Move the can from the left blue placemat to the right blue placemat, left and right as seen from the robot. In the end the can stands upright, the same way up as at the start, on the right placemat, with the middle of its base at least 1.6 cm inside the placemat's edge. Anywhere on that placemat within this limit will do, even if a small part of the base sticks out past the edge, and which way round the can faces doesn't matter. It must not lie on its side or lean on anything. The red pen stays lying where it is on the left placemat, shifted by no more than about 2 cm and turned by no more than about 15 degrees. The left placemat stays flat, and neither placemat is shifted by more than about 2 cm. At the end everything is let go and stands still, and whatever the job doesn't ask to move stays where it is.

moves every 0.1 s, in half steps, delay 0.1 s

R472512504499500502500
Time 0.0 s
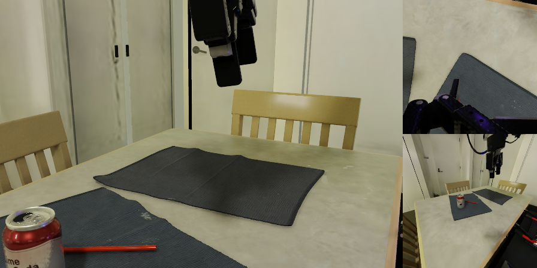C514 R511510349519598509472514405088e610402339

R446524506498500506500
R446524506
R429532510496500505500
R414534514
R402536518498500506500
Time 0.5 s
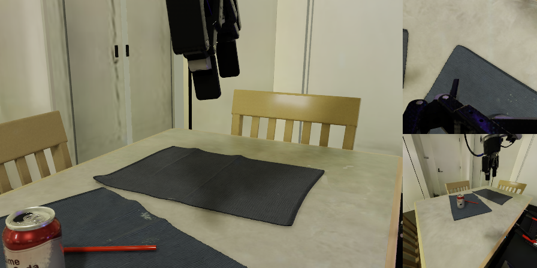C514 R504514349516598507473512404088e604403341

R394540521498502506500
R390544520497502507500
R392542521497502507500
R390542520497502507500
R390542520497502507500
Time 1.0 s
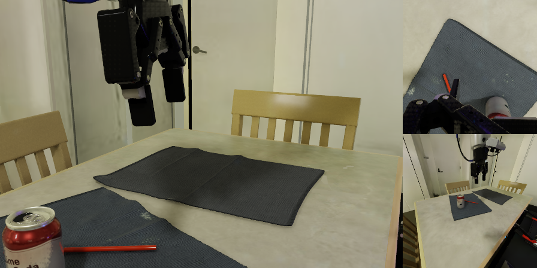C514 R488522351511599505473508404088e590406345

R391540518497502507500
R388542519497502507500
R388542519497502507500
R388542519497504507500
R393542519497504507500
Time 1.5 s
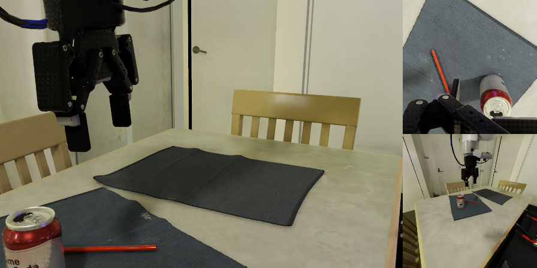C514 R471529352506600502473504404088e577411350

R400538517498502506500
R411534516498502506500
R421528513
R435520512
R443516511500502504500
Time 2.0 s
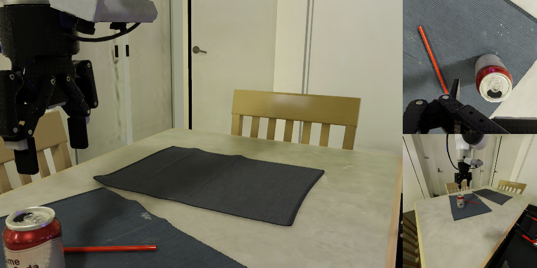C514 R459535354503600500473501404088e567418354

R451512510
R457510510
R459508509
R462508508503500503500
R462508508
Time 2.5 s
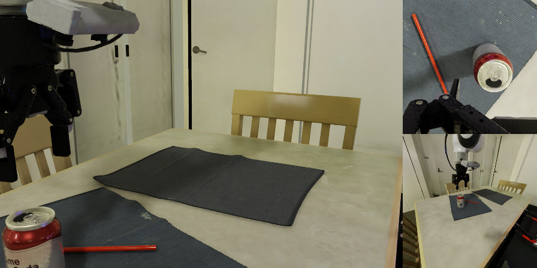C514 R454537355502600499472499404088e562421355

R465508507
R471506508
R475504507
R480502507
R482500506
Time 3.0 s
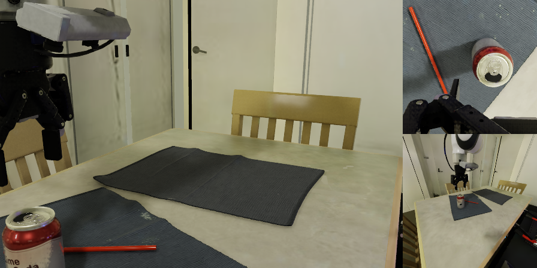C514 R452538355501600499473499404088e561423356

R482498506
R484498507
R485500505
R490502503
R495502502
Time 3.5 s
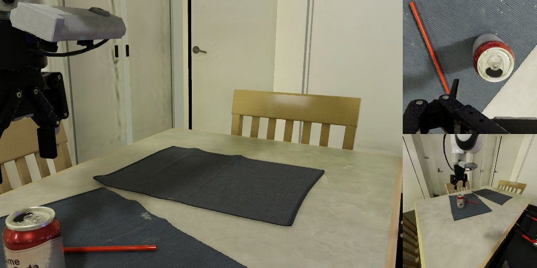C514 R450538355500600500473500404088e560423356

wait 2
R504498500
R504498500
R504498500
R504498500
R504498500
R504498500
R504496500
R503496499
R503496499
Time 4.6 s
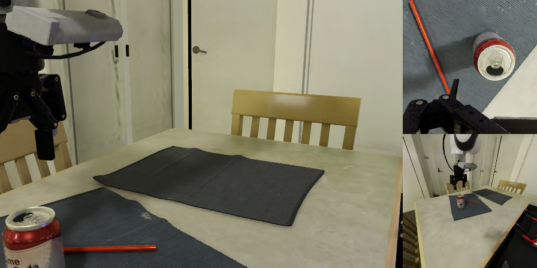C514 R449538356501600500472501404088e559424356

R509516493
R517536485
R517560485
R513580488
R505594493
R500598500
R497588501
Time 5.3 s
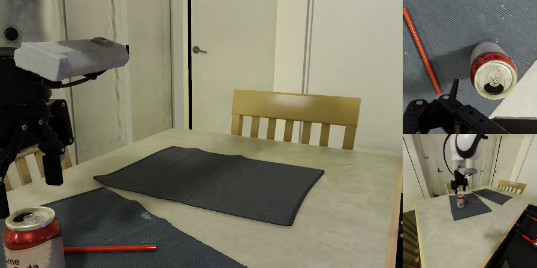C514 R452550354503600501472501404088e556427356

R496576500500500506500
R494554500500500506500
R494538498500500506500
R496524498
R496518500
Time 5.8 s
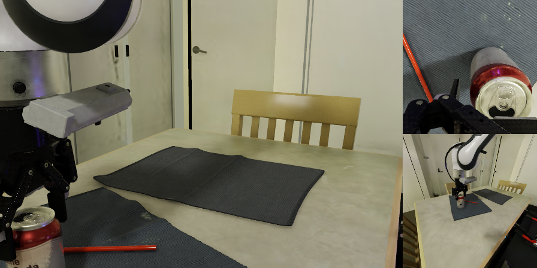C514 R452559354502600500473501404088e553431357

R496514500
R496514500
R496514498500502504460
R496512498500502504460
R496512498500500504460
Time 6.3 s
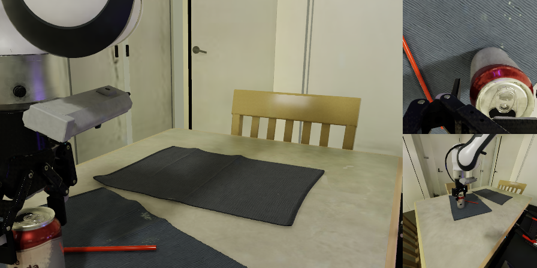C514 R452559354502600500472501404076e552431357

R496512500500500504460
R499512502498500504460
R502512501499500502460
R504512500499500502460
R504512500499500502460
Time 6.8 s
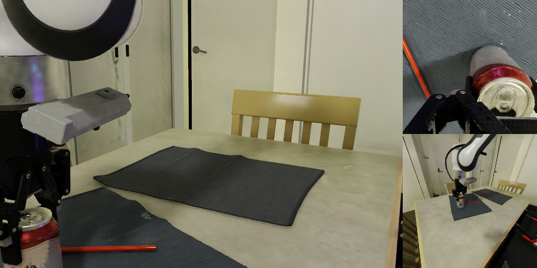C514 R451560354500600500472500404063e552431357

R506510500
R507510499
R507510499
R507510499
R508484501
R510458502
R519418521
R530380538
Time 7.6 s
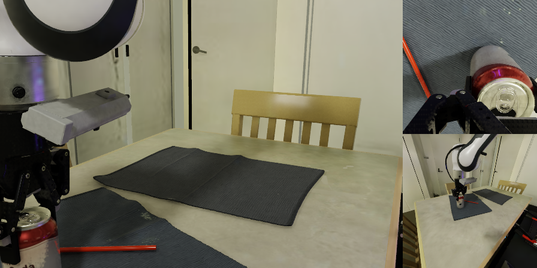C514 R450558354499600501472500404063e554430357

R533390535
R536416523
R535450504496498494490
R532476491494496493490
R526486489494496493490
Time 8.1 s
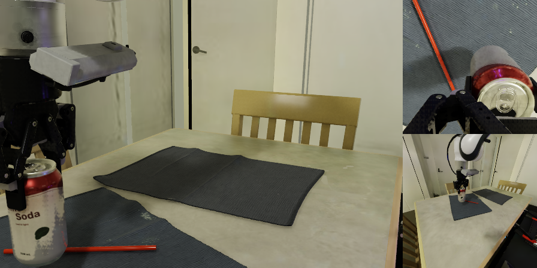C514 R452546360498600502471502404063e559425357

R518486492495496496490
R511484500
R506486502
R501490503
hold
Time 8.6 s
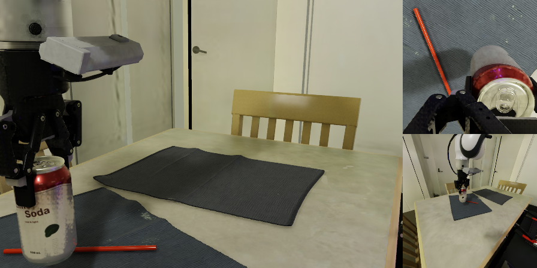C514 R454544359500600500472500404063e560423357

hold
R496504498
R498504499
R496504498
R496504498
R496504500
R496504500
R496504500
R496504500
R509504525
R524504553
R527502556
R535500573
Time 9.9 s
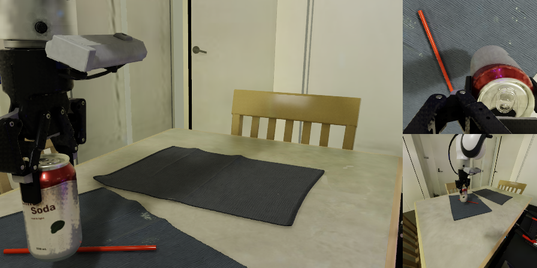C514 R456545363501600500472500404063e562423358

R542494578
R545490579
R550488583
R553486587
R554488585
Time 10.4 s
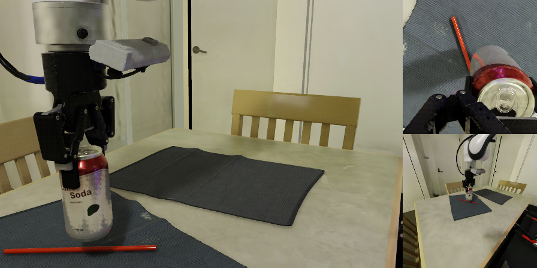C514 R463546378502600500472500404063e565421362

R554488585
R554488585
R552488584
R552488584
R551490586
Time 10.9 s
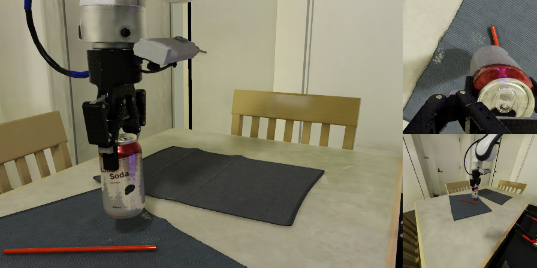C514 R472546394502600500472500404063e570419366

R550490583
R550490583
R549490585
R550490583
R549490585
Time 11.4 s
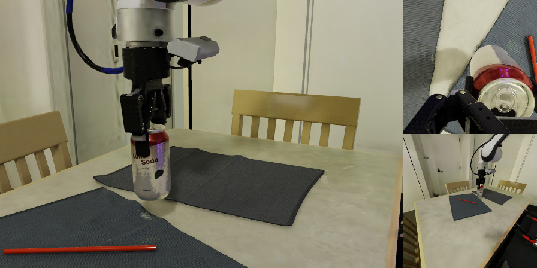C514 R481546410502600499472500404063e573418370

R549490585
R548490584
R548490584
R545490585
R543488585
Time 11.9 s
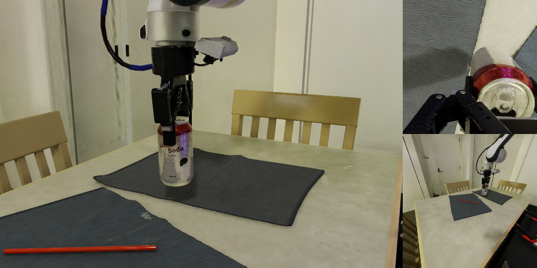C514 R490546426502600499472500404063e576418374

R542488587
R541490590
R538490591
R536502592
R532512591
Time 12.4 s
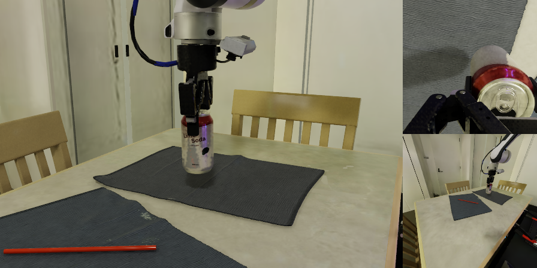C514 R500545441501600500472500404063e579418378

R524520579
R513538564
R502548548
R496552537
R490542530
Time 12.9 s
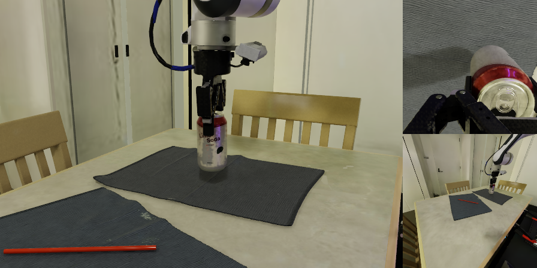C514 R506550450501600499472500404063e579420382

R489536526
R488530525
R488526523
R488524523
R489522521
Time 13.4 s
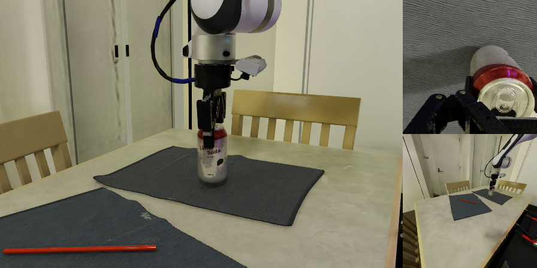C514 R506556451501600499472499404063e577423385

R489522521
R489522521
R491520522
R491514522
R491510522
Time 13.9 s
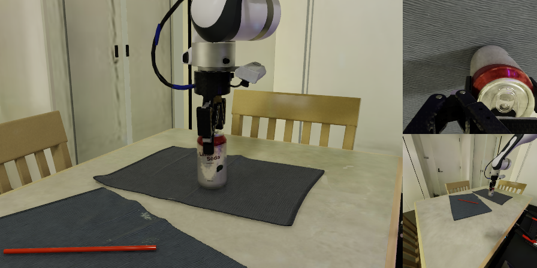C514 R506559451501600499472499404063e576425386

R492508520
R492508520
R492508520
R492508520
R492508518
R495508513
R497508507
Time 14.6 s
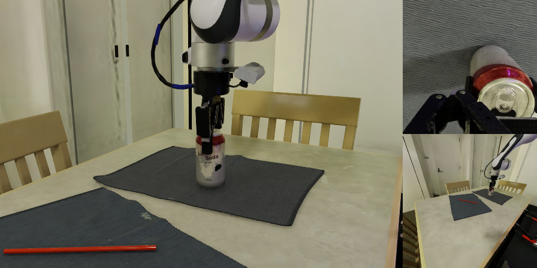C514 R505559453500600500472500404063e576425387

R498508504
R499508502
R500506500
R500506500
R500506500
R500506500
R500506500
R502506501
R502506501
R502506501
R502506501
R502506501500500500525
R502506501500500500525
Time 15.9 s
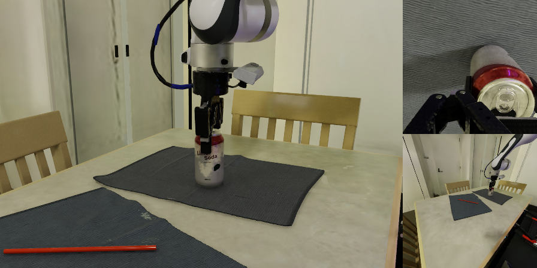C514 R504559454500600500472500404063e576426387

R503506499500500500525
R503504499500500500519
R501494498500500500509
R499484497
R499482497
